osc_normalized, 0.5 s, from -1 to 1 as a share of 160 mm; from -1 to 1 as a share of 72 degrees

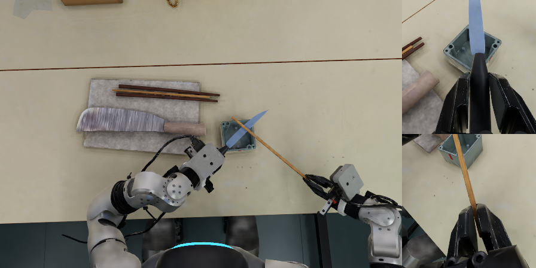R 179 -242 85, 50 64 -58, 79 -61 1, 6. L 236 -38 90, 52 -60 -61, -76 -65 -2, 20. Camera 148 4 850, 18 0 -98, -1 -100 0

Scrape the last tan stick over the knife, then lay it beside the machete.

[0.305, 0.397, 0.008, 0.042, -0.036, -0.001, 0.93, 0.000, 0.000, 0.000, 0.000, 0.000, 0.000, 1.00]
